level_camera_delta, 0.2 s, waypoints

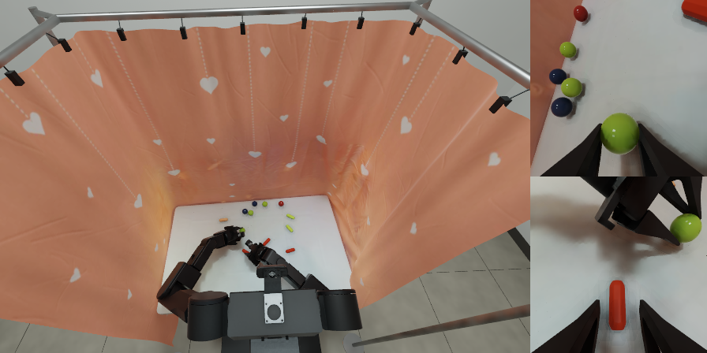R -98 1215 464, -66 63 42, 54 0 84, 36. L -142 1217 581, 61 56 56, 22 56 -80, 33. Camera 1252, 0 78 63, 100 1 0

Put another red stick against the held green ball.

R499514500498499500502 L499500501499500499493
